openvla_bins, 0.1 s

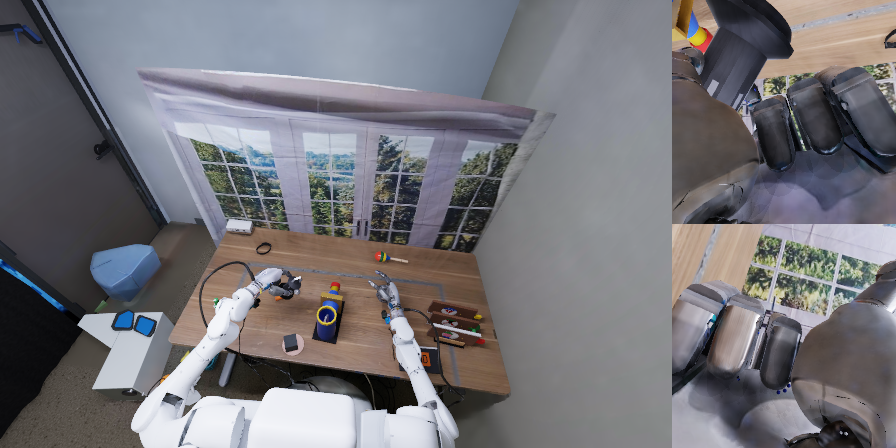R 165 256 1313, -86 -44 24, -38 25 -89, 95, tips -59 -116 225, -58 -230 224, -17 -148 123, 4 -150 118, 19 -160 112. L -189 258 1167, 40 55 73, -16 -75 65, 41, tips -71 135 225, -73 190 225, -34 144 124, -13 145 122, 3 152 113. Camera 1280, 4 -69 -72

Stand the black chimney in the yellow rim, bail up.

128 128 128 128 128 128 255 128 128 128 128 128 128 128 128 128 128 128 128 128 128 128 143 132 120 130 134 111 0 128 128 128 128 128 128 128 128 128 128 128 128 128 128 128
